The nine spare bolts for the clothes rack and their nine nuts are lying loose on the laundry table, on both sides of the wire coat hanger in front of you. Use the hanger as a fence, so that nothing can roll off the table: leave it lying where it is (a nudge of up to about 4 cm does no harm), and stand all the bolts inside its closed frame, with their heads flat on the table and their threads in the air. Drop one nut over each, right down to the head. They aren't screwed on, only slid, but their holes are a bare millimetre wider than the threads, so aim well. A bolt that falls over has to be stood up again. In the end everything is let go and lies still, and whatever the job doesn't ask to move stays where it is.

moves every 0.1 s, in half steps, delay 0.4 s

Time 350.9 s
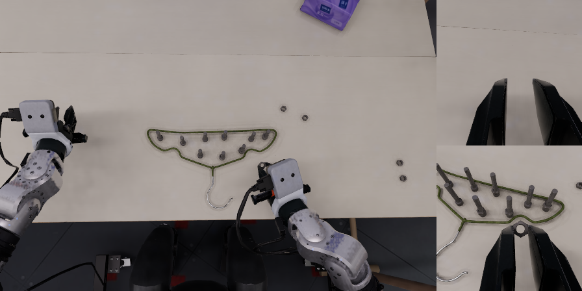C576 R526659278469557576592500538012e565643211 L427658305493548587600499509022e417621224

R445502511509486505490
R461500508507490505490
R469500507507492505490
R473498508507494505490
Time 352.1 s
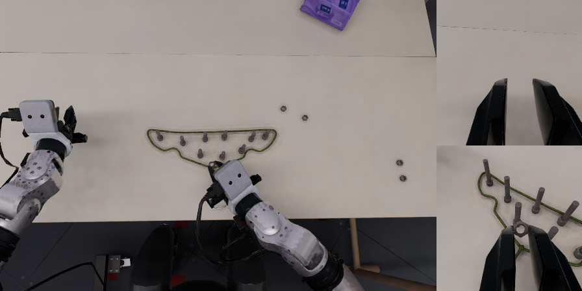C576 R501662279448549570580500560012e558646218 L427658305493548587600499509022e417621224

R500494514
R502492512
R504490510
R504490510
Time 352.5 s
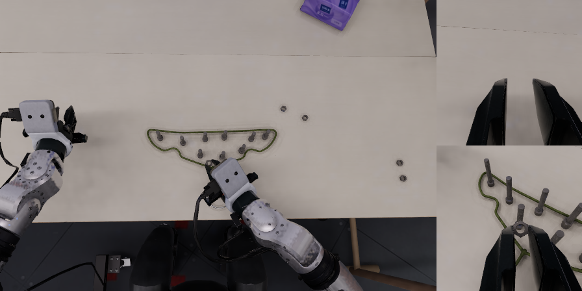C576 R500664280447549569580500560012e557647218 L427658305493548587600499509022e417621224

R504490510
R504490510
R504490510
R504490510
R503488508
R504488510
R503490508
R503490506
R503492506
R503492506
R503492506
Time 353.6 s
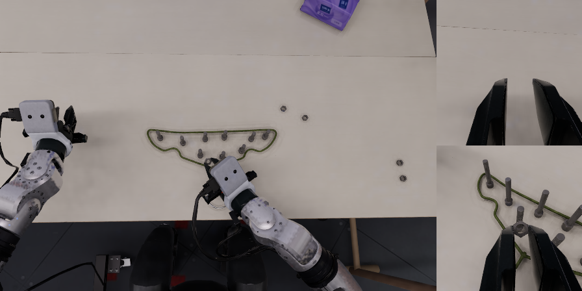C576 R500664281447549570580500560012e557647219 L427658305493548587600499509022e417621224

R503492508
R503492506
R503492508
R503492508
R503492506
R503492508
R503492506
R503492506
R503492508
R503492506
R496494515
R491496520
R490500524
R489502518
R493502517
R493504517
R494500515
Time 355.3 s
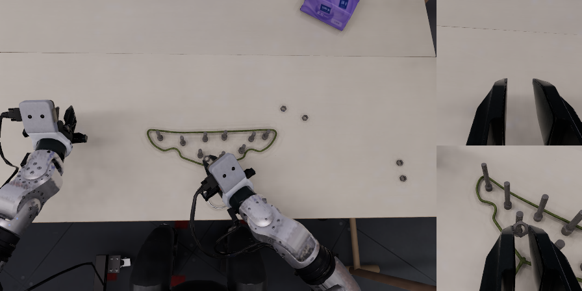C576 R499664282447548570580500560012e555647220 L427658305493548587600499509022e417621224

R496500513
R498500512
R498496511
R499494508
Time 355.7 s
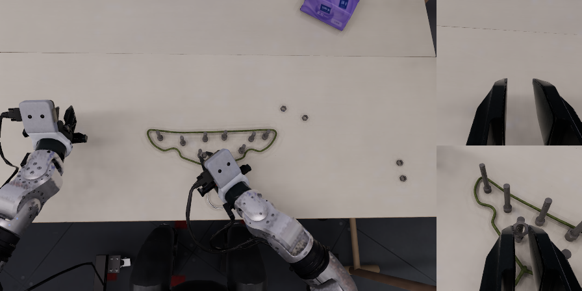C576 R497666284448549570580500560012e554647222 L427658305493548587600499509022e417621224

R499492506
R501492506
R501492506
R499492506
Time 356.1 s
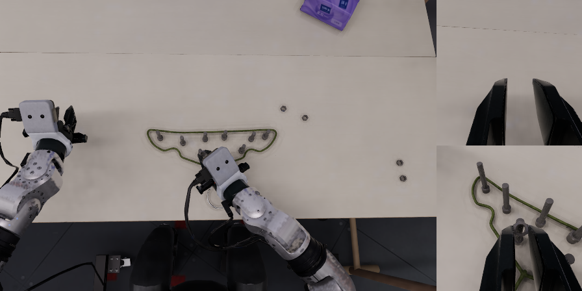C576 R497667285448549570580500560012e553647222 L427658305493548587600499509022e417621224

R499492506
R501492506
R501492506
R501492506
R501492506
R501492506
R501492506
R501492506
R503494504
R500496502
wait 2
R499502504
R495504507
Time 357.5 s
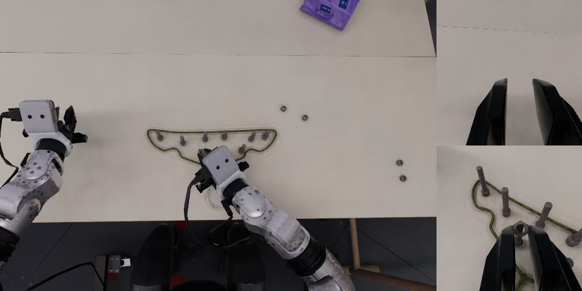C576 R497666286448548571580500559012e553647223 L427658305493548587600499509022e417621224

R495506509
R495508507
R496508503495500497490
R498508500491500491490
R499508496482500487490
R503510493477500483490
R503510493471500480490
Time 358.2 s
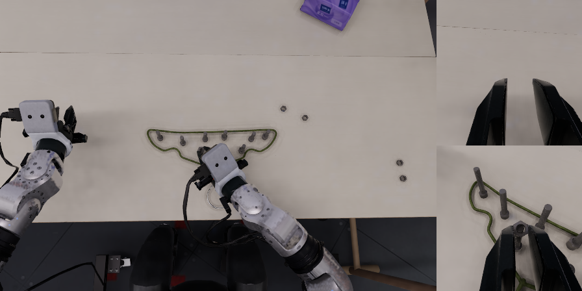C576 R496667288448548571581500559012e552647224 L427658305493548587600499509022e417621224

R505512493466500479490
R503512493462500476490
R507516493461500474490
R505514491471500482490
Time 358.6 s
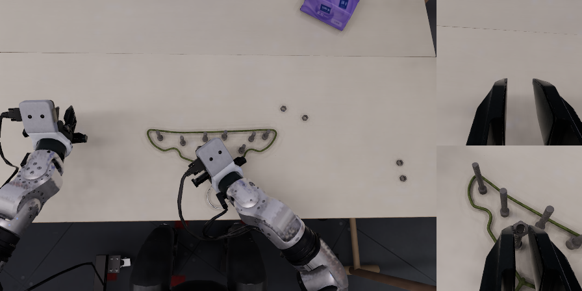C576 R496667288452557567581498559012e549646228 L427658305493548587600499509022e417621224

R509514491484500490490
R503508491493500497490
R499502496
R497502496
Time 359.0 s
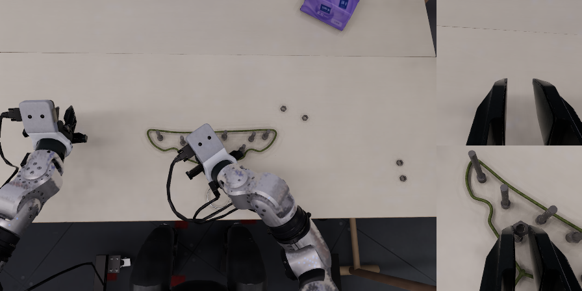C576 R495667288461574554580499559012e542642236 L427658305493548587600499509022e417621224

R497502496
R497500496
R497500496
R497500496
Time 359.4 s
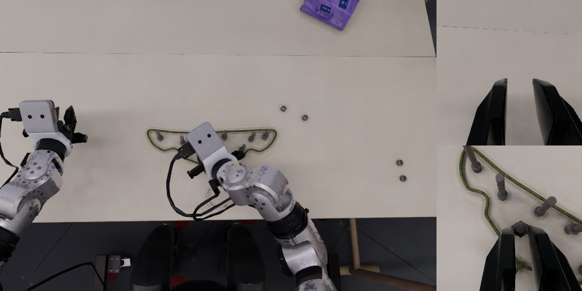C576 R496669288464578552581498559012e540641237 L427658305493548587600499509022e417621224

R495500497
R497500496
R497500496
R497500496
R497500496
R497500496
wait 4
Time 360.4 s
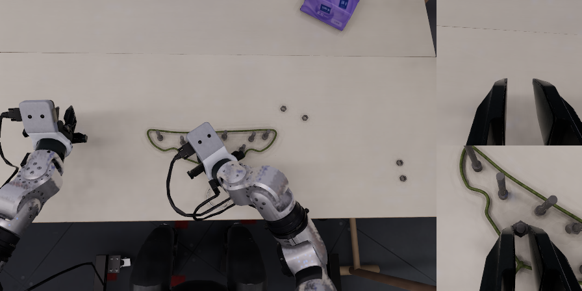C576 R496669287464578551581499559012e540641237 L427658305493548587600499509022e417621224

hold
R500500500500500500514
R500500500500500500514
R500500500500500500511
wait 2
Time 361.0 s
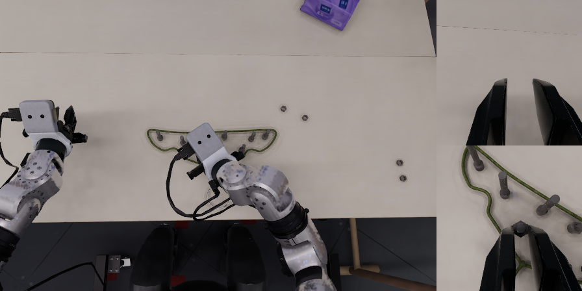C576 R496669287463578551581499559013e540641237 L427658305493548587600499509022e417621224

hold
hold
R498476500505494505500
R498452500512490510500
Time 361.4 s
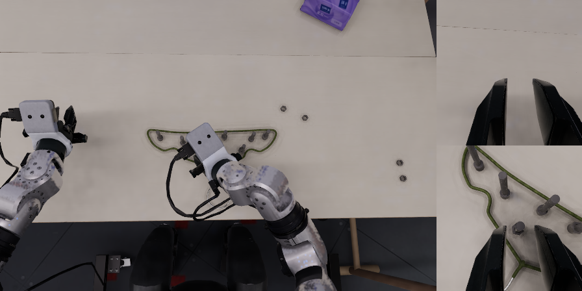C576 R496669287463578551581499559025e540641237 L427658305493548587600499509022e417621224

R505450503509496509500
R511462504505504505500
R528476512500518502500e509494505
R541482516500526502500e512494502
R552490520496534503500
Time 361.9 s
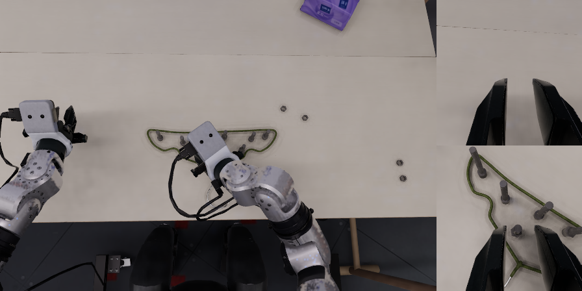C576 R496664288460575552579499561025e542640238 L427658305493548587600499509022e417621224

R559492525496540503500
R569496525496544501500
R573498525496546501500e522498497
R573496525496546503500e532492499
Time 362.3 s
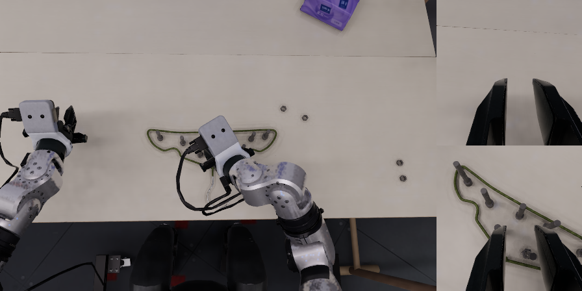C576 R502660290466574558585498552025e543640238 L427658305493548587600499509022e417621224

R571496523496546503500
R561492525497544505500
R569490527496546503500
R573496529498546500500
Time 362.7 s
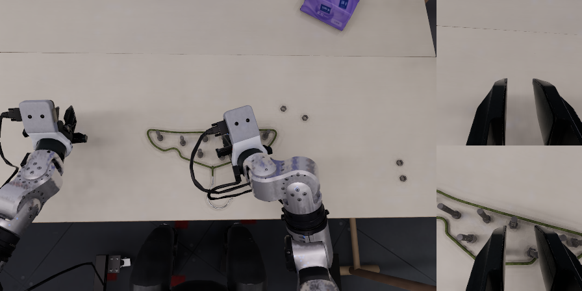C576 R514658295482574565596499528025e543640238 L427658305493548587600499509022e417621224

R573504527498546500500
R577516528498548498500
R580524530498550498500
R580530530500548498500
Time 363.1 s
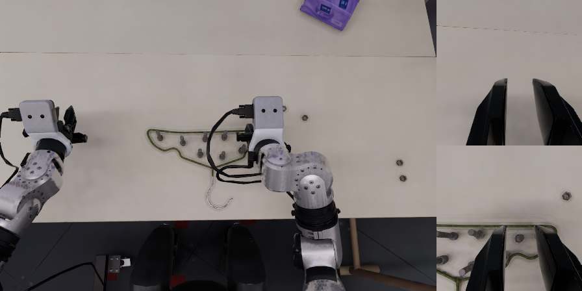C576 R526657299498575566600501502025e546639238 L427658305493548587600499509022e417621224

R580530530500548498500
R577528528499546496500
R569524525499542496500
R556520519499532496500
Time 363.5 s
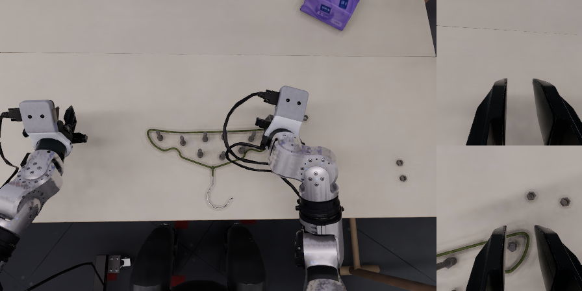C576 R538660303515577562597501475025e547638239 L427658305493548587600499509022e417621224

R543516515499526496500
R534514513501520496500
R530512509501516496500
R526510508501514496500
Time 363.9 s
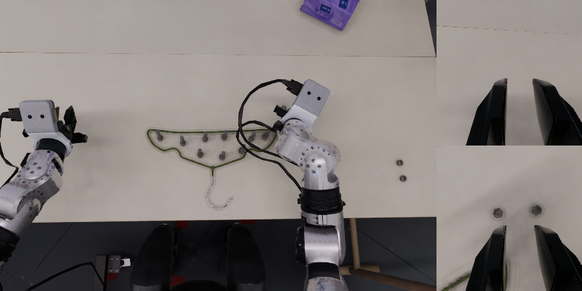C576 R549665307531577555587500451025e546636240 L427658305493548587600499509022e417621224

R517504507502508498500
R513504508501506496500
R513506508501504496500
R515508508501506496500
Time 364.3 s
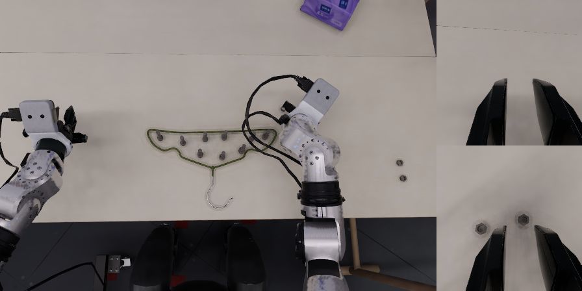C576 R555668309537578551581500441025e546635242 L427658305493548587600499509022e417621224

R513510506501506496500
R509504507501504496500
R507498505503500493500
R505494505503498493500
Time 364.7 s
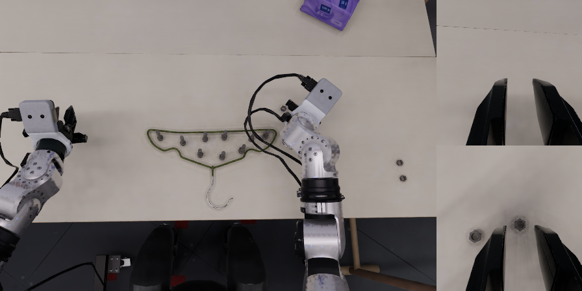C576 R557670309539578549578500438025e545634243 L427658305493548587600499509022e417621224

R503492506503498495500
R504494501
R504494501
R504496501
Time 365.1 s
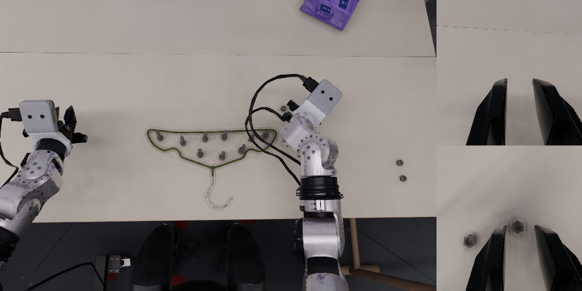C576 R558672309540578548577500436025e545633243 L427658305493548587600499509022e417621224

R504498501
R504498501
R506498501
R504496501
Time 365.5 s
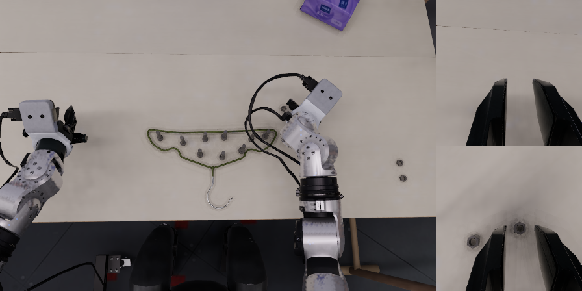C576 R557671310540578549577501436025e545633243 L427658305493548587600499509022e417621224

R506496501
R504496501
R504496501
R504496501
R504496501
R504496501
R504496501
R504498501
R504496501
R504498501
R504498501
R504498501
R504496501
R506498501
R504498501
R504506501
R504514501499496496500
R504522501499494496500
R502524502499494496500
R506516501501496496500
R504514499
R502514500
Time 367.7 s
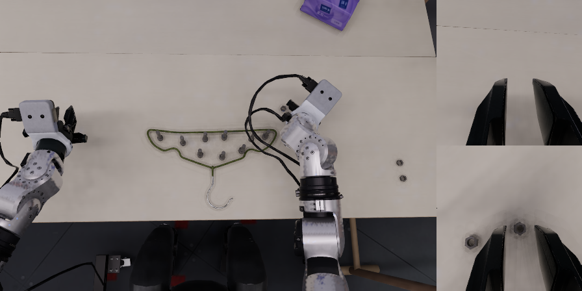C576 R557673310539578549578500437025e545633243 L427658305493548587600499509022e417621224

R504516501
R504512501
R504512499
R502510502
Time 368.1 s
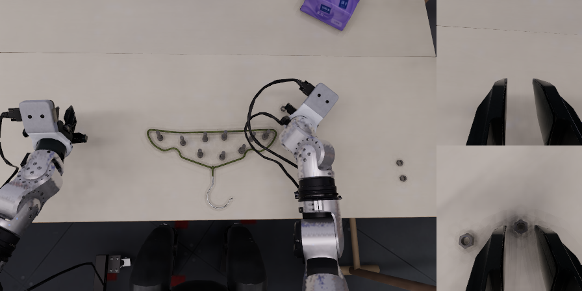C576 R557676310539578550579500438025e545634243 L427658305493548587600499509022e417621224

R502510502
R502508502
R502506500
R502506498
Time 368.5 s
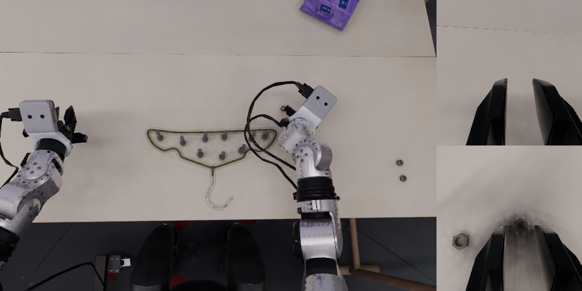C576 R558679310539578550579500438025e545634243 L427658305493548587600499509022e417621224

R499504496
R499506496
R499506496
R499506496
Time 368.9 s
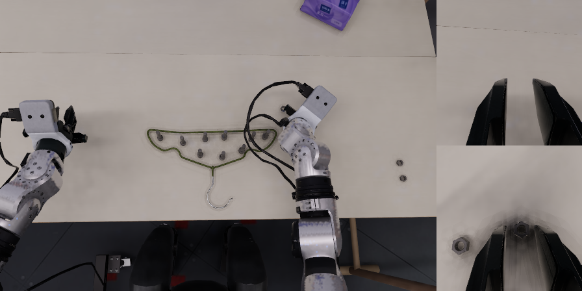C576 R558679310539577551578501438025e544634243 L427658305493548587600499509022e417621224

R501504496
R499506496
R499506496
R499506496
R499506496
R501504496
R499504496
R499504496
R499504496
R500504498
R500504498
R502504498
R501504496
R501506496
R502504498
R500504498
R501504496
R501504496
R502504498498500498476
R502504498498500498476
R500506498498498498488
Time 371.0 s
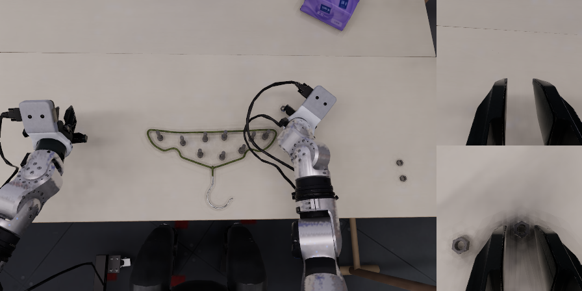C576 R558679310539577551579500438025e544634243 L427658305493548587600499509022e417621224

R499504496498498498489
R499504496498498498489
R499484496
R500466498
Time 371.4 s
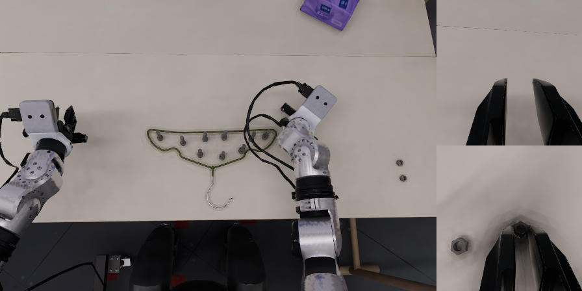C576 R558679310540577550578500438012e544634243 L427658305493548587600499509022e417621224

R492450499502494500490
R486446500504490501490
R469448499508480501490
R461454494509474503490
R446456492511466502490
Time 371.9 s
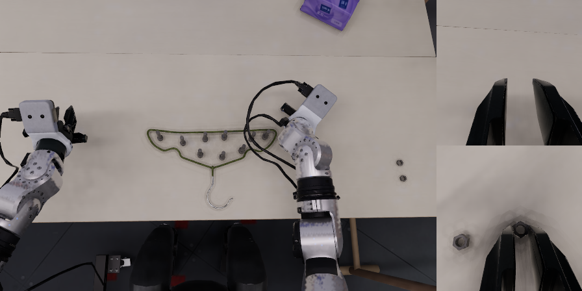C576 R558677310540577549579498439012e545634242 L427658305493548587600499509022e417621224

R438456492512460502490
R431458489512456502490
R429460487512454502490
R427464487513454504490
